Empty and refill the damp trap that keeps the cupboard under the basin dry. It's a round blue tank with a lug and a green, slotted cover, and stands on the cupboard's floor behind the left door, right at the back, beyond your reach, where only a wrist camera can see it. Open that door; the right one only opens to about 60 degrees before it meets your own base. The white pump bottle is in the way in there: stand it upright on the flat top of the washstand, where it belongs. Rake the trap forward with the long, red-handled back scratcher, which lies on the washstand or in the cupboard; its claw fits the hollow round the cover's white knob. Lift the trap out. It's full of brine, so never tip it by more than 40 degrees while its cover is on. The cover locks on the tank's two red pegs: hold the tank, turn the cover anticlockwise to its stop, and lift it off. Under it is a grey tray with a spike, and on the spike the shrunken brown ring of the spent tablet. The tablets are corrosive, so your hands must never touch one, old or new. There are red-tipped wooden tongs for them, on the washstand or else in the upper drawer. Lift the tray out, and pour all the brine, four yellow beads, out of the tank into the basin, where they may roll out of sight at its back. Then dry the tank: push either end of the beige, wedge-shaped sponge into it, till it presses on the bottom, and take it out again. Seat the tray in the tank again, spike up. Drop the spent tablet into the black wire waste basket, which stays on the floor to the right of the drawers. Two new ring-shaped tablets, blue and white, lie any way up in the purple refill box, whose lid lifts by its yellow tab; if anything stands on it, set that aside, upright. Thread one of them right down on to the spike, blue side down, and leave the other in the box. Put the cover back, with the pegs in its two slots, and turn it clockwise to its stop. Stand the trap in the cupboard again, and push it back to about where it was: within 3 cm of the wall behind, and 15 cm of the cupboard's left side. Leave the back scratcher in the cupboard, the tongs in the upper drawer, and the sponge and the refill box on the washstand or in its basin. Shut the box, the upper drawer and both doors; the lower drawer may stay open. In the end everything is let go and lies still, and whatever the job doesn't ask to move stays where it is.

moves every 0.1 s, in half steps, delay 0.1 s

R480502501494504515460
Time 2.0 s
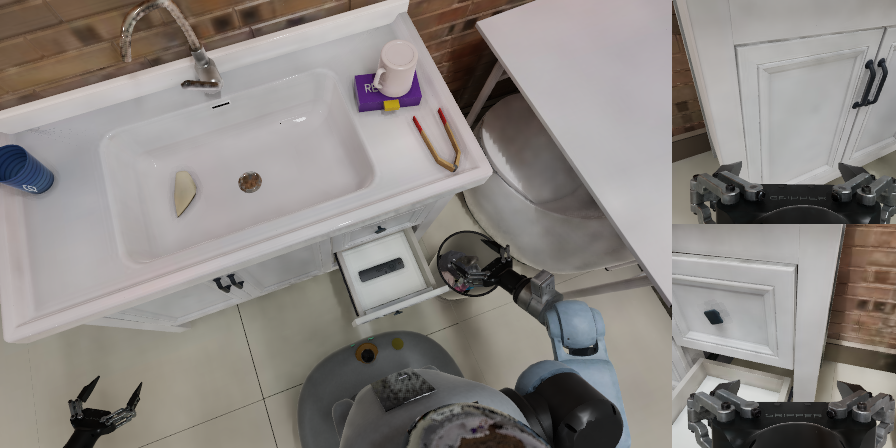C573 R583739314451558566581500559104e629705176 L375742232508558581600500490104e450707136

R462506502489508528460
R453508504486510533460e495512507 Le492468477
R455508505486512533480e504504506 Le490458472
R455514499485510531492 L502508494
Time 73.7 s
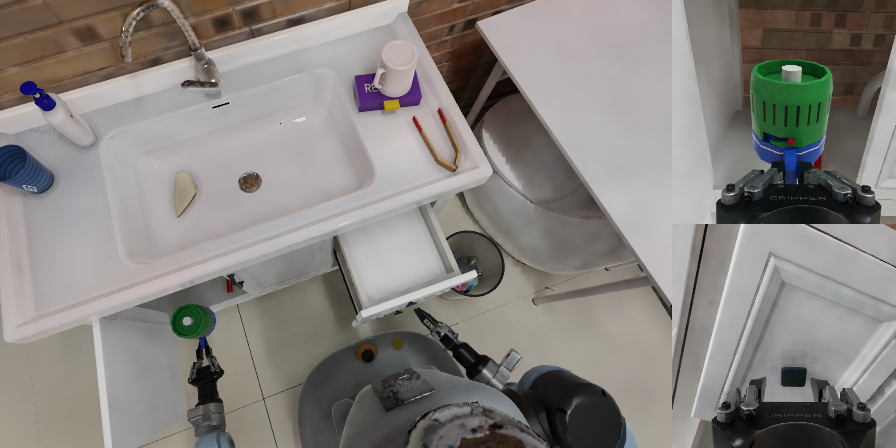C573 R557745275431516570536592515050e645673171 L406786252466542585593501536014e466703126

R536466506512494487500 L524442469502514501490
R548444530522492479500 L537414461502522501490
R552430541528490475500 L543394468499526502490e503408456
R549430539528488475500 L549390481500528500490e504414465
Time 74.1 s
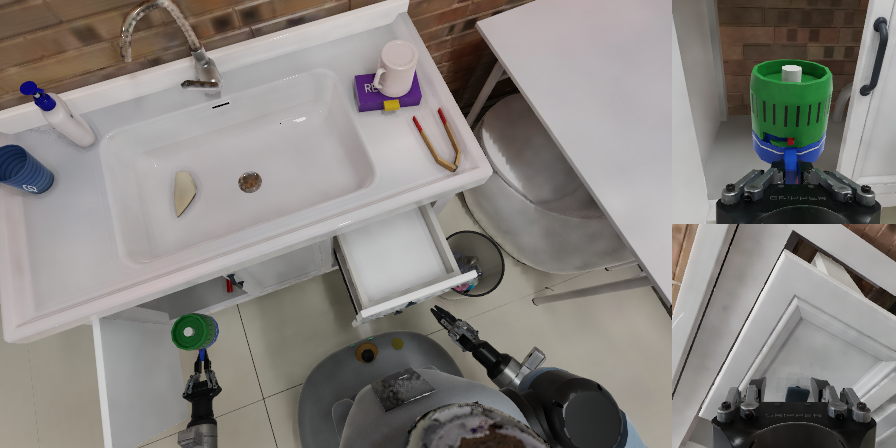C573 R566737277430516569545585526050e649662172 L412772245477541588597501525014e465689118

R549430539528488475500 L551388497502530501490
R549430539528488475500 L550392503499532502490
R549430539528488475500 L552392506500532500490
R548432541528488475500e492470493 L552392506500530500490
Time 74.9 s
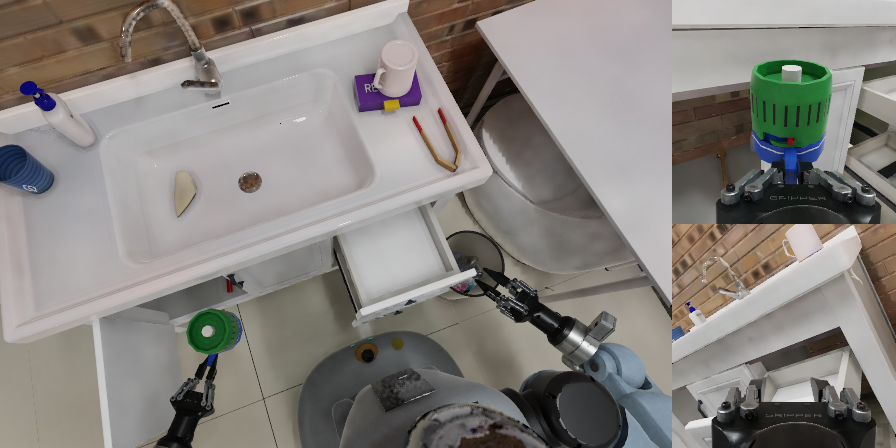C573 R585709293424516563562547562050e651648173 L433728246518540590598500480014e463662111

R554436542526490474500e498514495 L550392505501530503490
R554436542526490474500e499526497 L547392506501530503490
R552430547528490475500 L549394507500530500490
R548430552528488475500 L548394509500530500490
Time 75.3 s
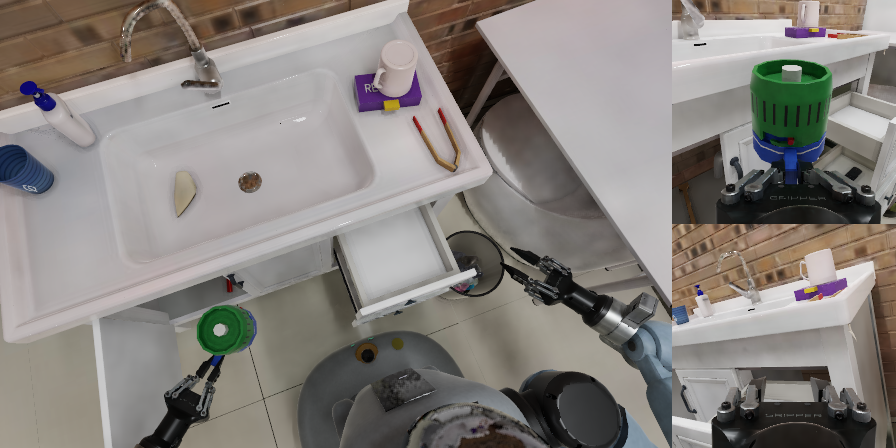C573 R594695301423519560563524574050e652649175 L443706247537539584591501459014e461657112

R531426567523484475540 L548398520499528502490e456512517
R519424579520484478540 L549402533501526503490e440518525
R493428586512482481540e561516594 L551410555501520503490
R476436590505484487524 L549422570499514502490
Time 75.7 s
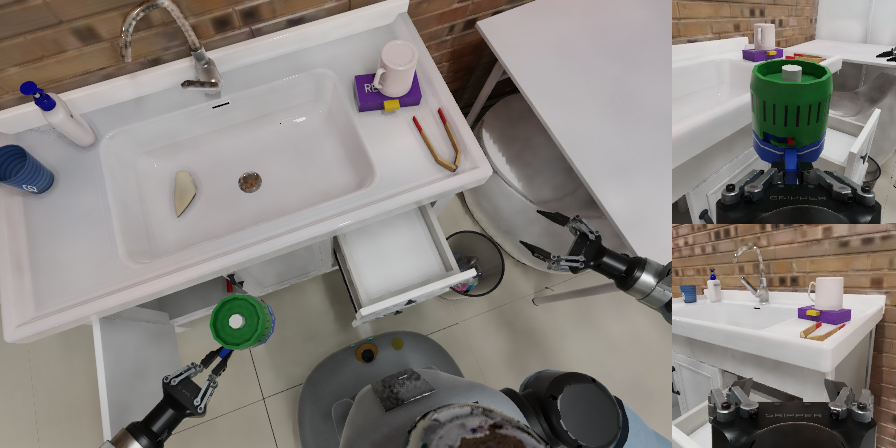C573 R598681314419523554556502583085e660650186 L453685253553540575582501442014e450658116

R469444576503486493513 L540444570499508502490
R472460562500490494505 L531464562
R474466558498490495500 L525472560499502502490
R483476541499494497500 L518480540
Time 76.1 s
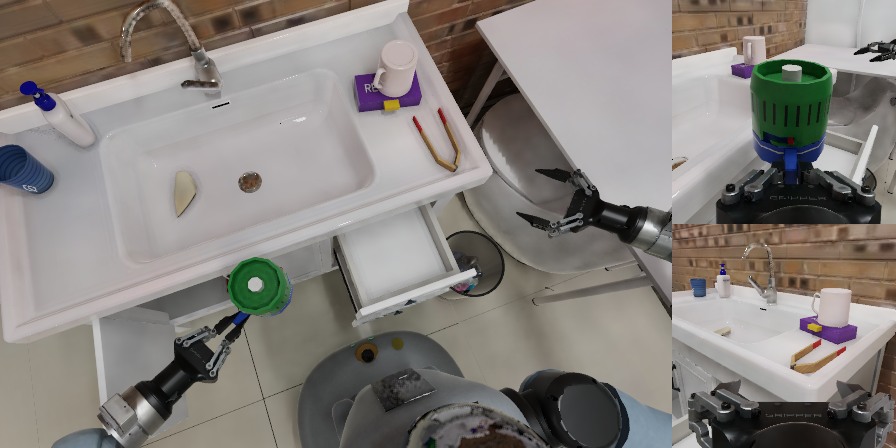C573 R592671328416528546547499588103e670652206 L461675267556541572579501438014e434658127

R486478540500494496500 L518478542
R478476549498494495500 L519474555497500501490
R470468557498492495500 L525472560
R483478543499494497500 L513478542e462482545
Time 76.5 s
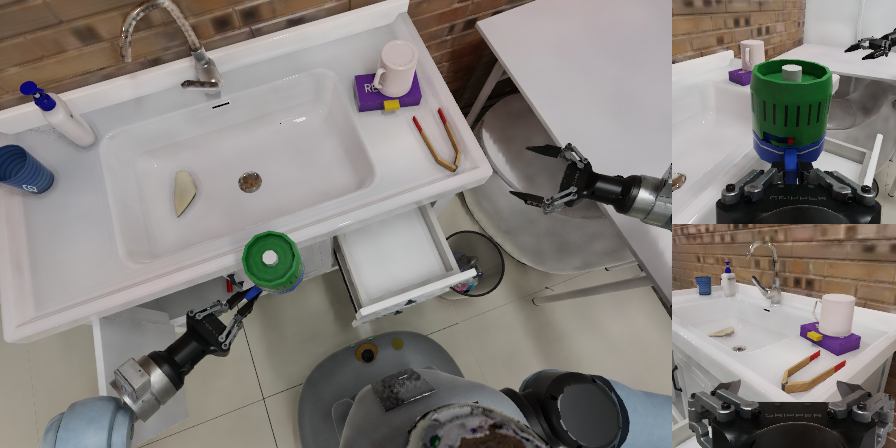C573 R586666337414531540542499591103e673651221 L467671277557542571577501437014e423658137

R482482544501496498500 L510482545e463482548
R476484553498496495500 L513482557
R468480558498494495500 L519478564497500501490
R481484542 L512484546
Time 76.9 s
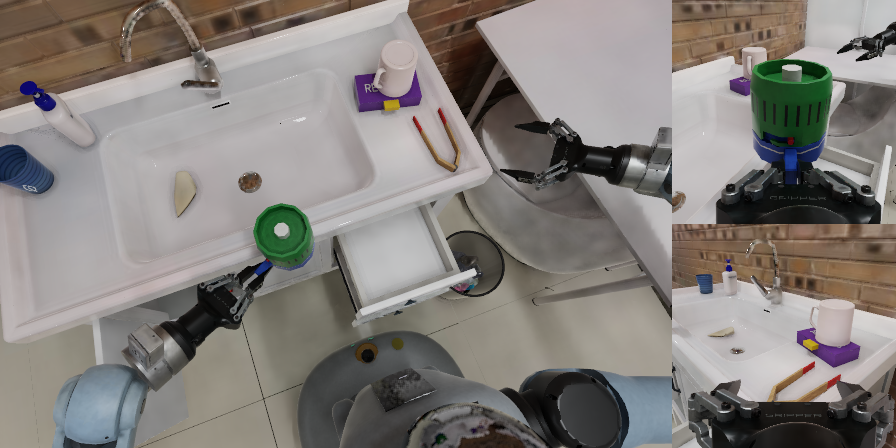C573 R581663347413534536538499592103e674652236 L471667287557543570577502437014e414655149

R482490544501498498500 L510488549
R475490557499498497500 L511496563500496500490
R465488564499498497500 L516498571
R479490546 L508500549
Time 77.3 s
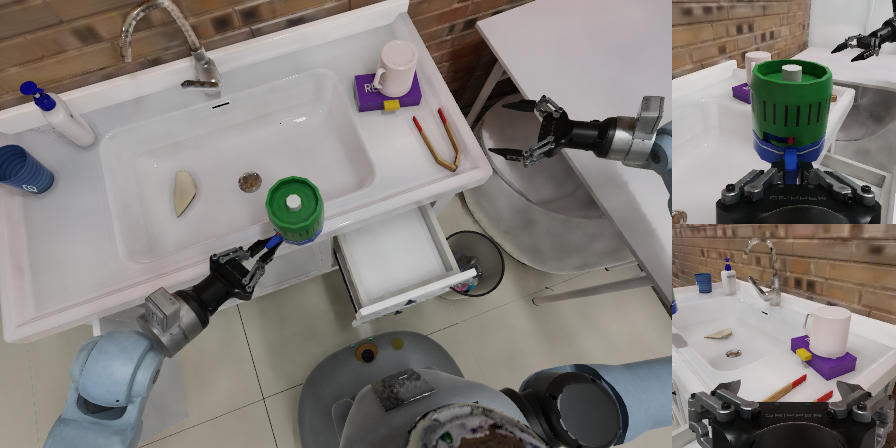C573 R575660357413536533535499593103e672652250 L475665299556543571578503437014e407655163

R480492544501500498500 L506510548498496499490
R473494556499500497500 L507518561498492499490
R464492563499498497500 L513522568498494499490
R479492546 L506514548
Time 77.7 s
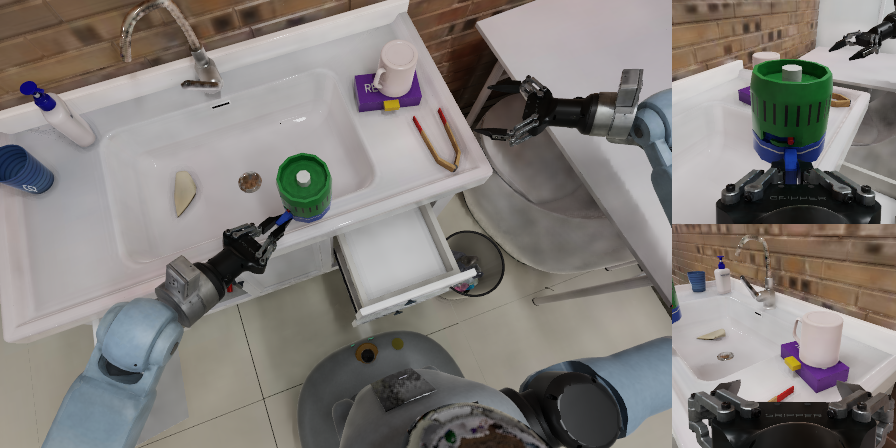C573 R568660367413538532534499594103e668653262 L479668310554544572579503439014e403654176

R482492544501502498500 L504518549498494499490
R475494557499502497500 L505524561498492499490
R465492559499498497500 L510528565499494497490e494484562
R479492546 L504520549e498480542
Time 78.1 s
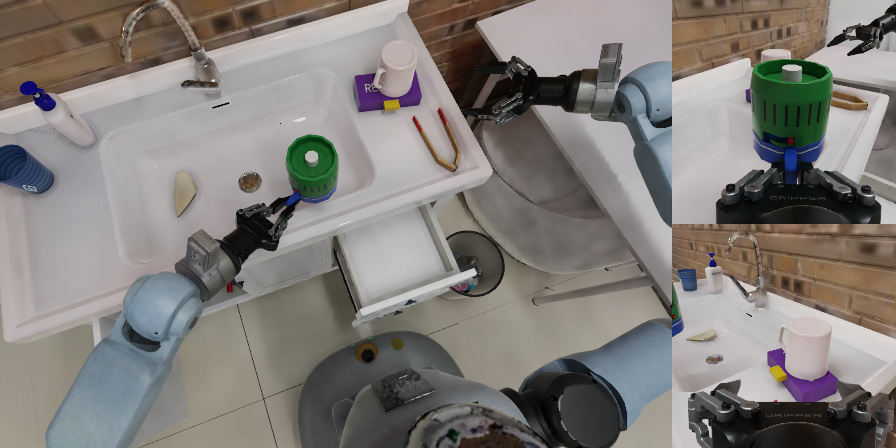C573 R562659376414540531534499594103e663653274 L482672321552544573581502441014e401654188

R484492539 L498516542499494502490
R486494535501502498500 L499512540500494500490
R485496533 L503512536
R489496528e484484524 L498514532
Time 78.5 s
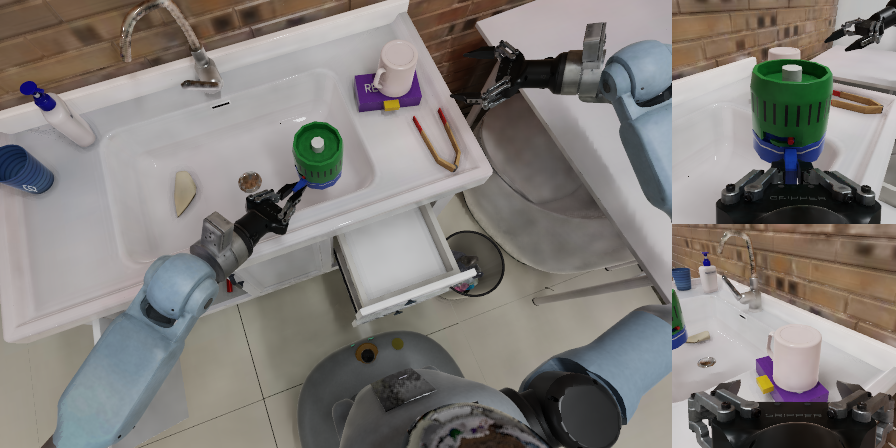C573 R558658384414541531534498594103e658653282 L484675329550544574582502443014e401651196

R491498522498500499500e486482518 L496510526500496500490e501482520
R494498519 L495508522e503478514
R496496516 L495504517
R497500512 L493504517500496500490
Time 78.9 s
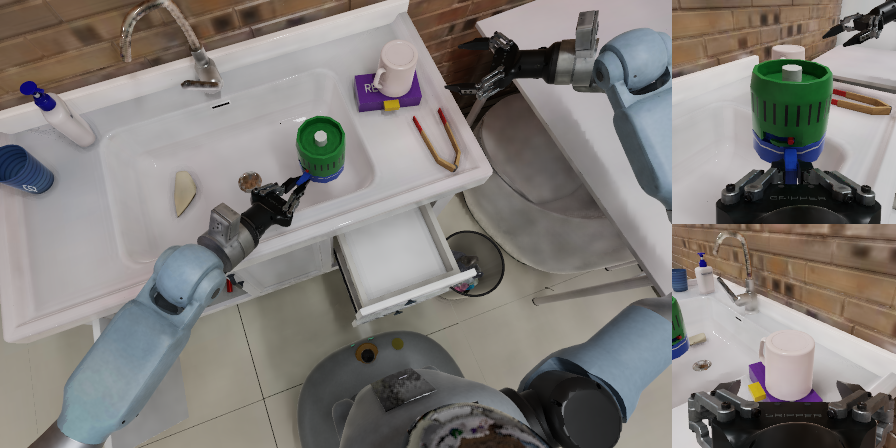C573 R555657388414541531533499594103e656651286 L485677333550544575583502444014e401649200

R495500511 L491502516
R495502511 L494504515
R497502512 L494504515
R499500508 L493504512e501482507
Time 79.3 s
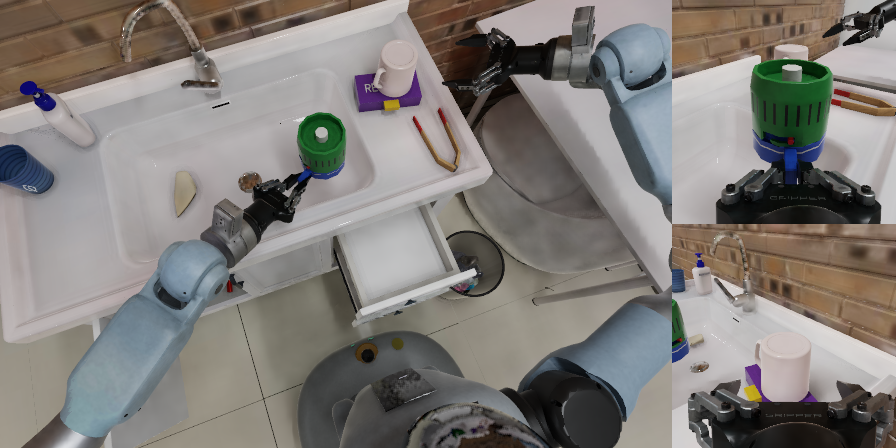C573 R554657390414541531533499594103e654650288 L486678335549544575583502445014e401649203

R500500504 L492502510e501482503
Re499490502 L491498507
Re500490500 L491496505
L491498505
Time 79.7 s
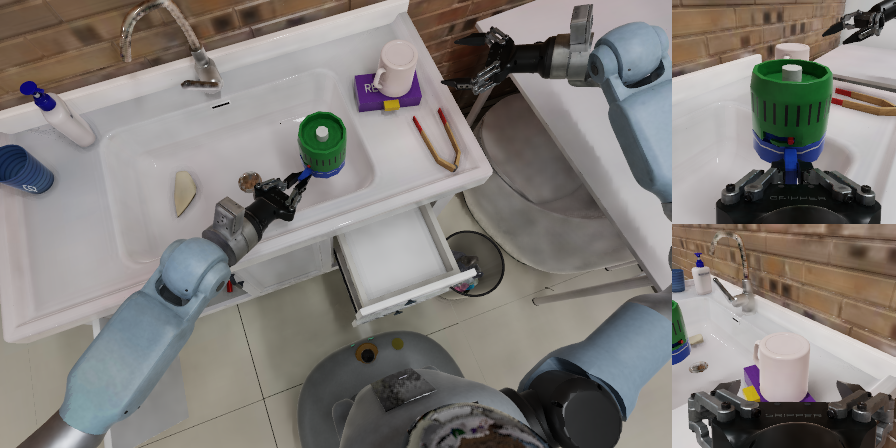C573 R554657390414542531533499594103e654650288 L486678336549544575583502445014e402647203

L491498505
L494498504
L495498502
L495498502
L495500502
L497500503
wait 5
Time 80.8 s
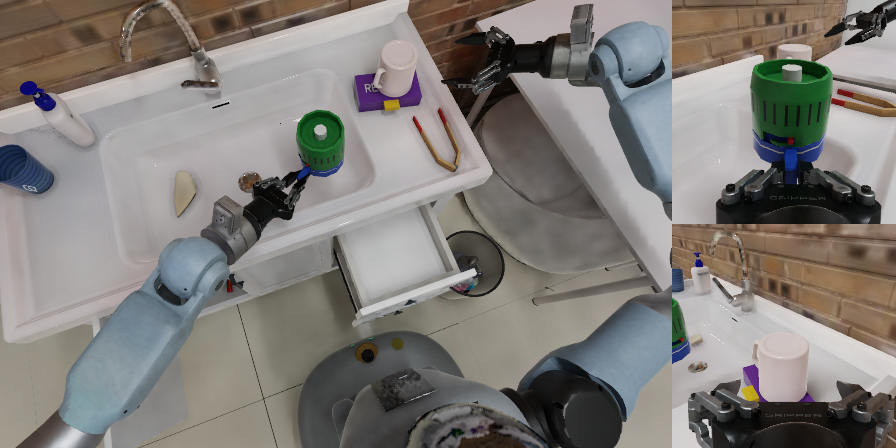C573 R554657391414542531534499594103e653649289 L485678336549544576584502445014e402647203

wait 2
R474514505
R448526511
R430538508
R452526502
R455526505
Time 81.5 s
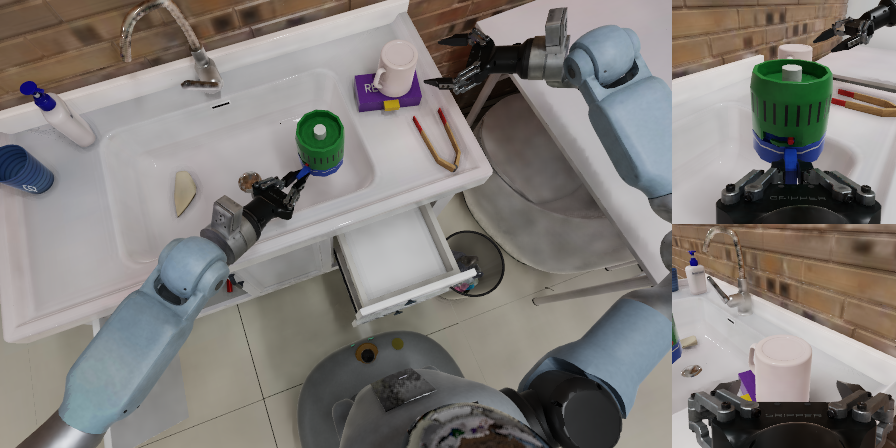C573 R545661393415541532534499594103e650649292 L485678336549544576584502445014e402647203

R446528515
R438532514e467492532
R459524511e476488522
R469518511
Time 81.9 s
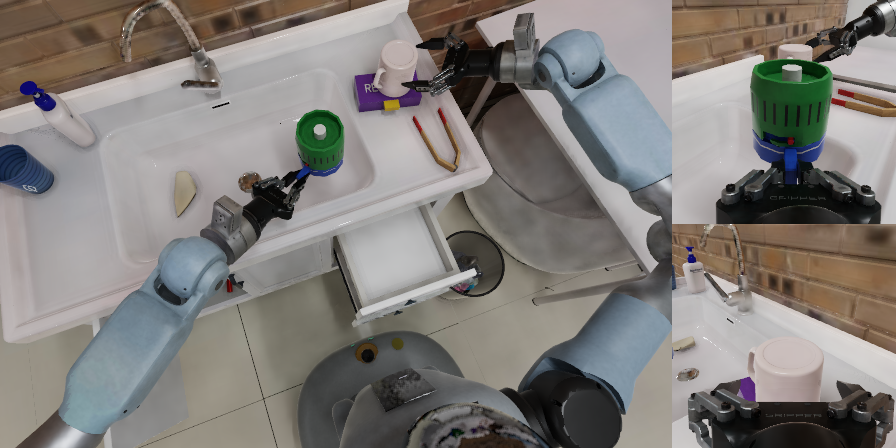C573 R535667396414541531534499594103e646649297 L485678336549544576584502445014e402647203

R470514509
R479512504
R493508501499498497460
R500502500499500497460
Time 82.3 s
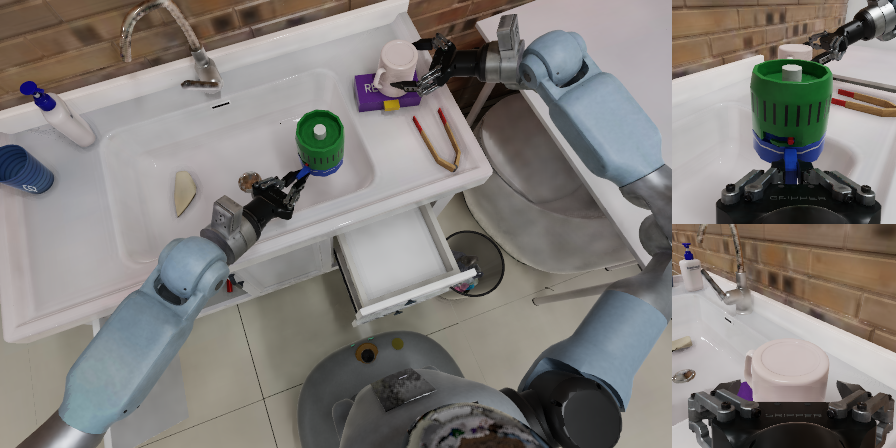C573 R531669397414542531533499594099e643649299 L485678336549544576584502445014e402647203

R498502499500500500466
R496502498500500500482
R497502497500498500482
R497502497500498500482
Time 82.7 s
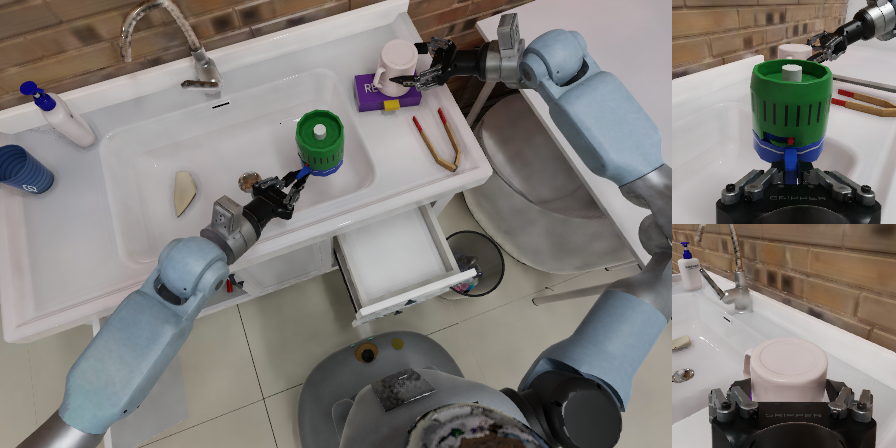C573 R531669398415542531534499594079e643649299 L485678336549544576584502445014e402647203

R497488497
R496476498
R496466498
R496460498
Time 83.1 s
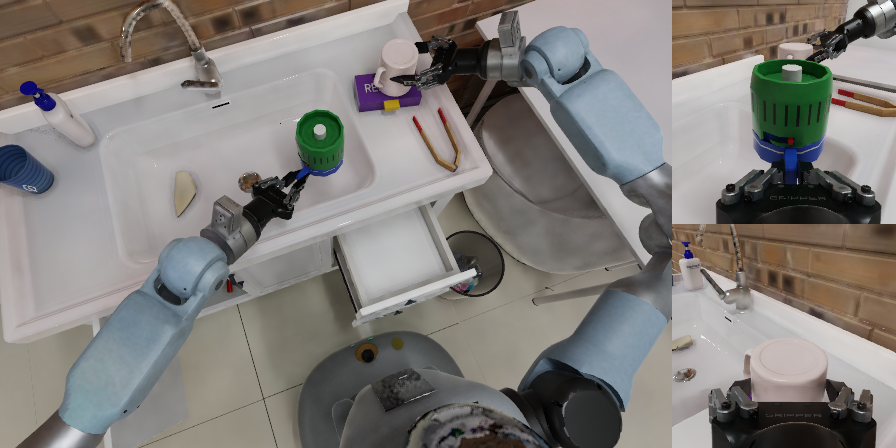C573 R531667397415543530533499594079e642648299 L485678336549544576584502445014e402647203

R498470499
R496480500e498488499
R496490498
R496492498
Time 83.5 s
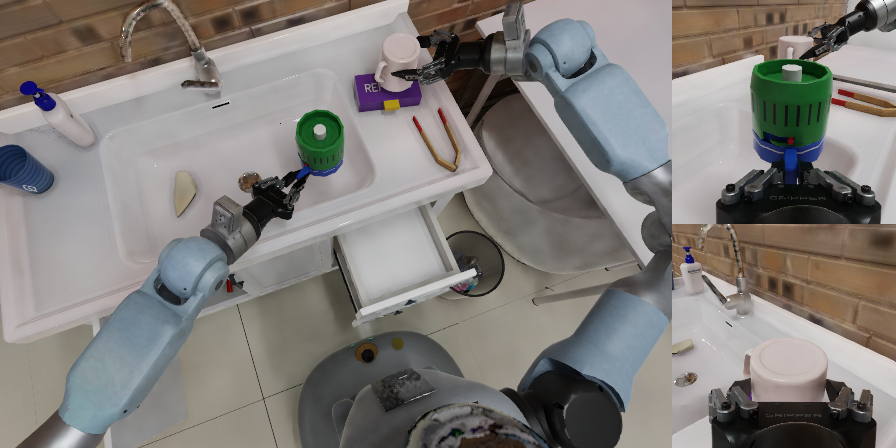C573 R531664397415543531533499594079e642646300 L485678336549544576584502445014e402647203

R496492498
R496492498
R496492498
R496492498
R496492498
R496494498
R498496499
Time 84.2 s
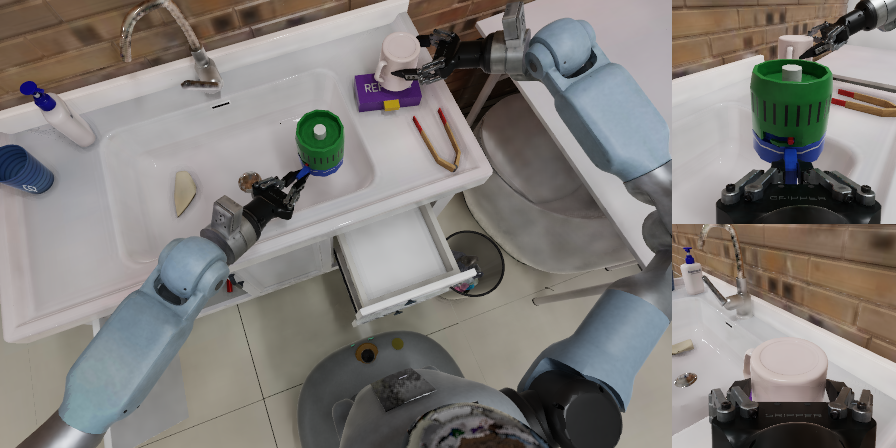C573 R531663397415542531533499594079e642646300 L485678336549544576584502445014e402647203

hold
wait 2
R489498528500514500490
R477500557500526500490
R477502534500516500490
